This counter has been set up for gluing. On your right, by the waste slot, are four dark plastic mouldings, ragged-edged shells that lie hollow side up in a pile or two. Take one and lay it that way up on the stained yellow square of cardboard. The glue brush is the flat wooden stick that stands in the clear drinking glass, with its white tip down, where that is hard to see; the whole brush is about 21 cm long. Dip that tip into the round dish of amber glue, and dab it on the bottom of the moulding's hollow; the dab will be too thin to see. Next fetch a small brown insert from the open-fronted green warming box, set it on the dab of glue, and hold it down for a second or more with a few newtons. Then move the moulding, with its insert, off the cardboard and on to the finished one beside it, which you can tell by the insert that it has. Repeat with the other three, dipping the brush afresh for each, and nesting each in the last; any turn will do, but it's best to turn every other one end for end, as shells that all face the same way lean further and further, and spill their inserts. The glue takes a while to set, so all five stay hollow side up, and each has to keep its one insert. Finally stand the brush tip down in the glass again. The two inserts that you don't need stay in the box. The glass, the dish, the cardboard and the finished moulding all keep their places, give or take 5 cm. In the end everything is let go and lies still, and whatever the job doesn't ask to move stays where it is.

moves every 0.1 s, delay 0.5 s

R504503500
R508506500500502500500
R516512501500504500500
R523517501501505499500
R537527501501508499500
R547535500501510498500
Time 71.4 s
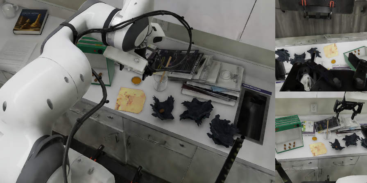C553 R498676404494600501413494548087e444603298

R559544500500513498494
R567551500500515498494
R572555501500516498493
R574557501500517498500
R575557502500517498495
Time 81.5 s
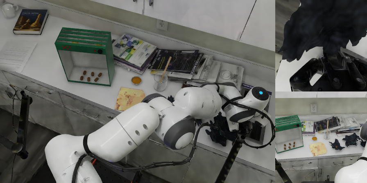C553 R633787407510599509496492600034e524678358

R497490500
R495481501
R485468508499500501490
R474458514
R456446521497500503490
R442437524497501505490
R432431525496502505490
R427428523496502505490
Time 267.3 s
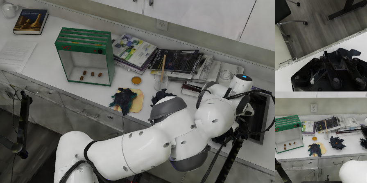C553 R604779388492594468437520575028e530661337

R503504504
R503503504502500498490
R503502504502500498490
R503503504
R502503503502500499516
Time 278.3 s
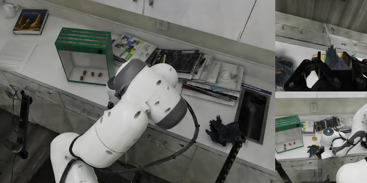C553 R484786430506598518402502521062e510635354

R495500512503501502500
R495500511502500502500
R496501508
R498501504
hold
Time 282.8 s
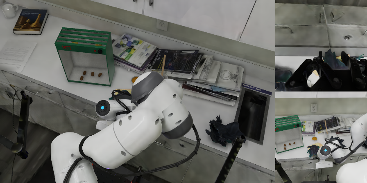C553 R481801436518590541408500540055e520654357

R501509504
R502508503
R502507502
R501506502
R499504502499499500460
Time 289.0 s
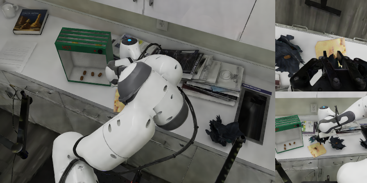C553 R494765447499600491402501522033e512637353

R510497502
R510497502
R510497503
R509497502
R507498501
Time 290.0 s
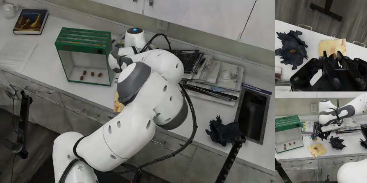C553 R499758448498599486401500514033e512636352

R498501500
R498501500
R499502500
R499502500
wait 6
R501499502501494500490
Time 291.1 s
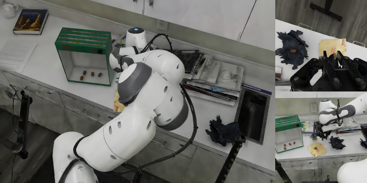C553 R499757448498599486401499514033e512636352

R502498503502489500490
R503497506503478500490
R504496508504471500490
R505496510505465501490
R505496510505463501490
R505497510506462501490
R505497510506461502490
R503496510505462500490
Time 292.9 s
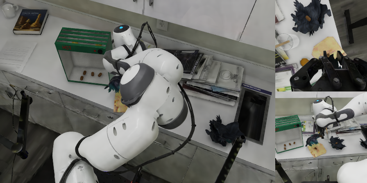C553 R499755455519598493434507425033e512639355

R510483514494475467490
R508485512494475468490
R505486510493475468490
R503487508493475468490
R501488507493475469490
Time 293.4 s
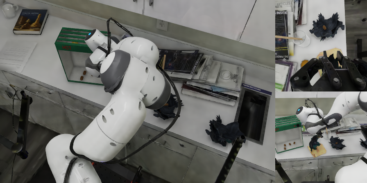C553 R499753459556582495466518408033e499636367

R497491507497483469490
R494494507502490468490
R488501508507496466490
R481511509512499465490
R476520510514501465490
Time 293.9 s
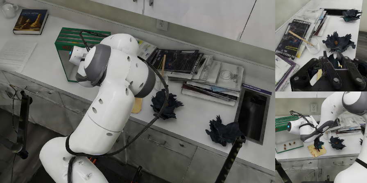C553 R501750464583555509501514401033e488638376

R475527510515502465490
R477528509514503467490
R480527509514503468490
R486522508512502476490
R491517508510502482490
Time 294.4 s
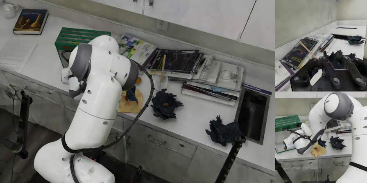C553 R498747464597516518516511402033e475647387

R496511507507501490490
R499505506506500494490
R499502505504499497490
R499501505503498498490
R498502504502498498490
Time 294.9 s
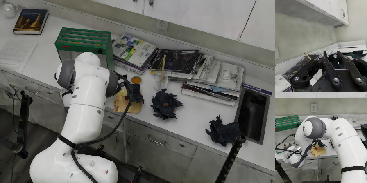C553 R490755465596476515519516403032e457673398

R497503503502497498490
R497504502501498499490
R498504501
R499502500
hold
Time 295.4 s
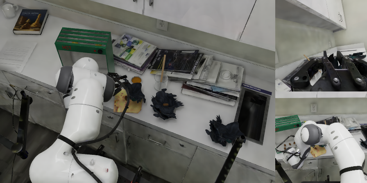C553 R490756466595470511517519403032e454681399

hold
hold
hold
hold
hold
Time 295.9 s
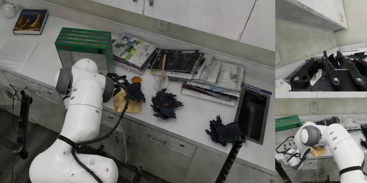C553 R489757466594469513519519404032e454682399

R504504498
R507508497
R510512496
R512516495
R512519495
R511521496
R504521499500499504490
R497520501499498507490
R491520502498498510490
R487519502498498511490
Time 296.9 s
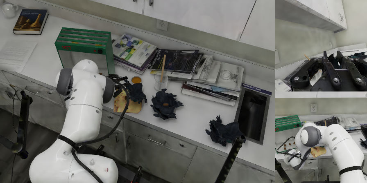C553 R491758465594467512520519404032e454683399

R485519501498498512490
R486519499497498512490
R487523499497498513490
R487524498496498514490
R492521497497499512490
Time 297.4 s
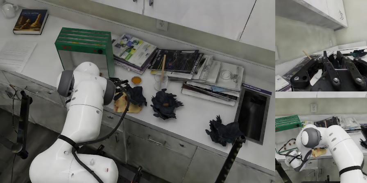C553 R491764464594470514520519404032e454686399

R493521497497499512490
R495520496497499512490
R495521496497499512490
R496520496497500511490
R497519495497500511490
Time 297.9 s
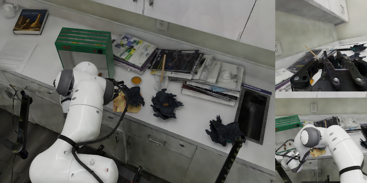C553 R486767465596477516521520404032e453685399

R497520495497500511490
R496521495497500512490
R497520495497500511490
R499518495497500510490
R501516494498500509490
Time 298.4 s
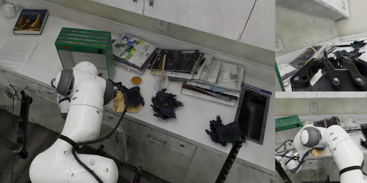C553 R483770466597482518521520404032e453685399

R502515494498500508490
R502514494498500508490
R502514495498500508490
R503512495498501508490
R504509496498501506490
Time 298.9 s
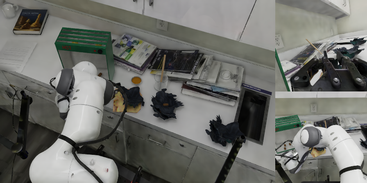C553 R481772466597486519521520404031e453685399

R503506497498501503490
R502503498
hold
hold
R498498501
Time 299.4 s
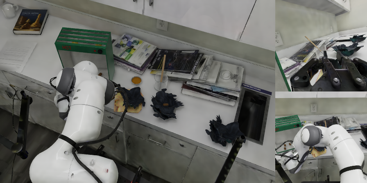C553 R481774465598490519521520404032e454684399

R498498501
R498498501
R498498501
R498498501
R498498501
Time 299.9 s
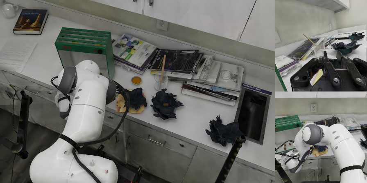C553 R482776464598494518519519404031e456683399

R498498501
R498498501
R498498501501500499517
R499498501501500499517
R499498501501500499517
R500498501501500499510
R501497501
R502497501
R502498501
R501498500
hold
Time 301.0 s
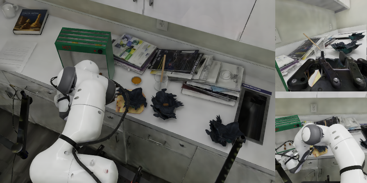C553 R481776464598494519520519404047e455683399

hold
hold
hold
hold
hold
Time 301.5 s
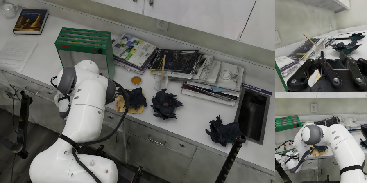C553 R482776465598494518519520404047e455683399

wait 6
R500493501
R500487501
R500473501
R500461501
R500449500499499501506
R502442498498499502506
R503445495497499502507
R504450494496499502500
R505462493495499502500
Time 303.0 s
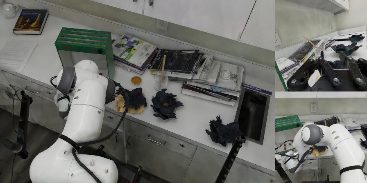C553 R481773465598492518519521404047e455682399

R504472492495499501500
R504482493495499501500
R503489493495499501500
R503493494495499501500
R503494495495499501500
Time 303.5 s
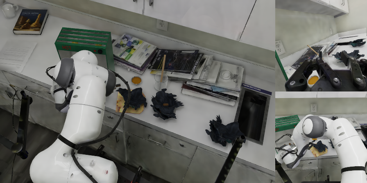C553 R481756467598492517519524405055e457670398

R503494496495499501500
R503493496496499501500
R503493497497499502500
R502495498498499502500
hold
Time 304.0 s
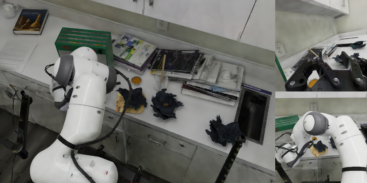C553 R481752466598492518519523405056e458665397

R500502501
R499504502
R499504502
R500503502
R500502501
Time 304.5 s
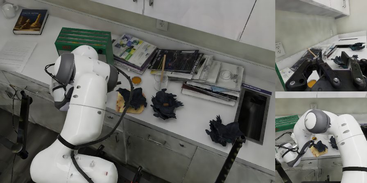C553 R482750464598492518519520404056e459662396

R500502501
hold
hold
hold
R501502500500501500500e499503501
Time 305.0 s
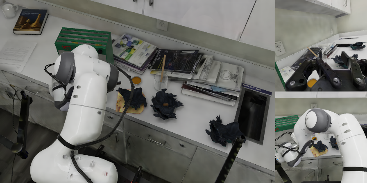C553 R482750464598494519520520404056e459661396

R504506497499503501500e500502501
R509511491497505503500e502501500
R514516484495508506500e505498499
R518521477493510509500e508495498
R521524470492513511500e512492497
R522526463491515514500e514488495
R522527456491517516500e516484494
R519528449491519519500e518480492
R515528442491521521500e520477490
R509527437492523523500e521475488
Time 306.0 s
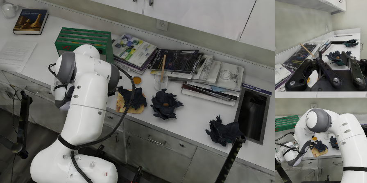C553 R485756459599501511511515402056e461661396

R502526434493526524500e522473487
R494524434495528525500e522472485
R486521436498530526500e522472484
R478518441500532526500e522471482
R471513447503534526500e522470480
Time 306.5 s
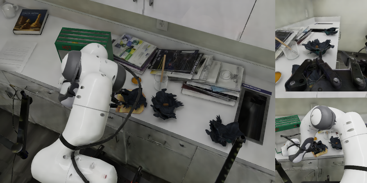C553 R492771440595525483482504402056e467658394

R465509457505536525500e521470479
R461505467507538524500e521470478
R461500479510540522500e520470477
R463497492512541520500e519471476
R468493503513541518500e517471475
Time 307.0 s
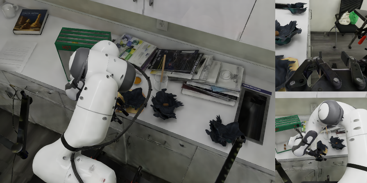C553 R486783417567553447444488418056e475651390

R475489513514542515500e515472475
R483487521515542512500e514472475
R493485527515541509500e512473474
R503483530514541507500e510474475
R513482530514540505500e509475475
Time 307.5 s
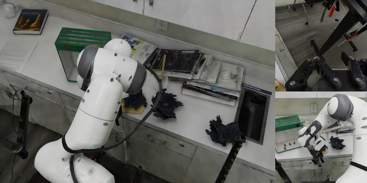C553 R470787411512574434414474455056e483644383

R521482529513538503500e507476476
R528482525512536501500e506477476
R533482521510534500500e504479478
R535483515508532499500e502480479
R535484510507528499500e501482481
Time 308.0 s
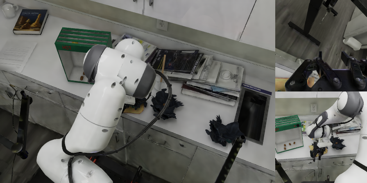C553 R466785425467585459406465503056e489637375

R532485505506525499500e500483483
R528487501505521499500e499485485
R522489497503517499500e498487487
R515491494502512499500e497489490
R506493492500507500500e497491492
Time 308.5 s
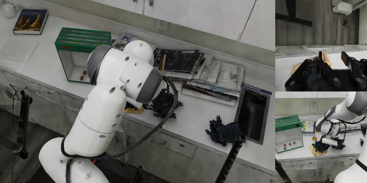C553 R480780440455589495418461542056e493632368

R497495491e496492494
R492496491
R490497491
R490497491
R489497491
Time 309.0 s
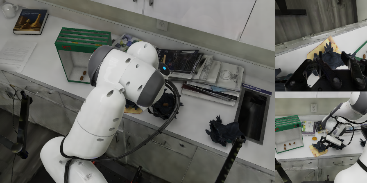C553 R493777444458590513431459560056e494629364

R490497492
R492497495
R494497498
R496498500
R498499500
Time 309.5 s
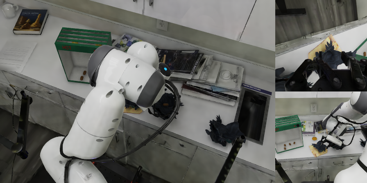C553 R495776443459590515433460562056e493628364

hold
hold
hold
hold
hold
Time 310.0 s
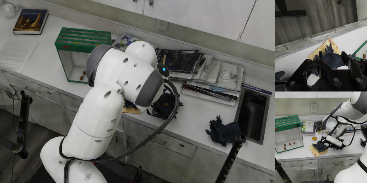C553 R493775441459590513432460562056e493627363

hold
R498508503
R494516504
R490526505501500500500
R486535507
R487538509
R489537511
R491533512503499499500
R493531513503499499500
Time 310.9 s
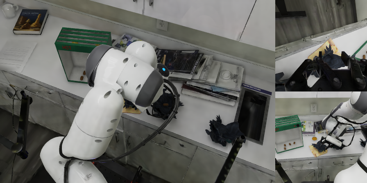C553 R492776441458590513433459562056e493627364

R494528513503499499500
R495527512503500499500
R497522511503500499500
R499517510503500498500
R500513509503499498500
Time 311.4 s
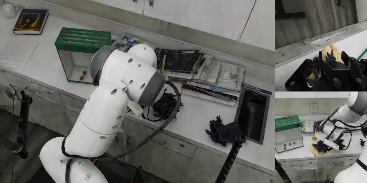C553 R486785441457589512433459562056e495632368

R501510509503499498500
R501510508503499498460
R501510508502499498460
R500509506502500499460
R500507504501500499460
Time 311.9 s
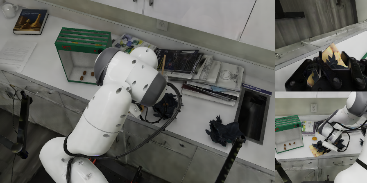C553 R485790442456589512434459562056e496637370

R500504502501500500466
R501502501500500500469
R500502501500500500469
R500501500500500500469
hold
